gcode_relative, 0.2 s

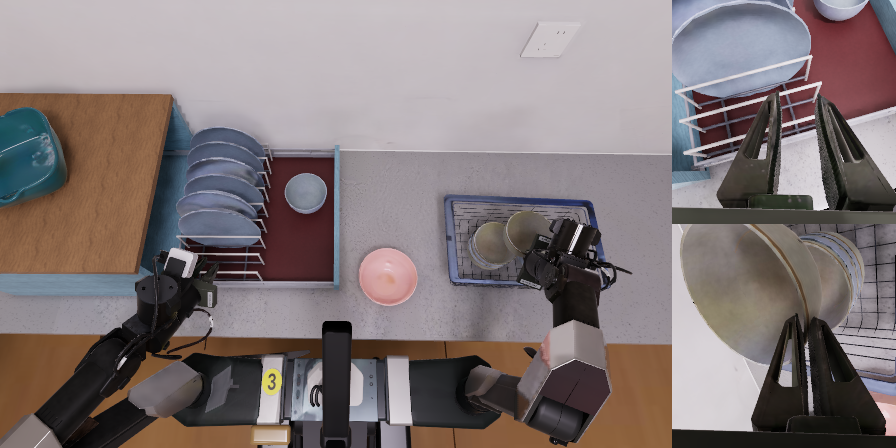R 272 -421 217, 48 -18 -86, -81 30 -51, 4. L 222 253 271, 80 -24 -55, -29 -96 0, 19. Camera 5 -1 1025, 38 0 -92, 1 -100 1

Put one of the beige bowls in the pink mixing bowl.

T1 G91 G1 X-11.6 Y51.5 Z2.7 A0.0 B-0.3 C9.7 S0.0
T2 G91 G1 X0.0 Y0.0 Z0.0 A0.0 B0.0 C0.0 S20.3
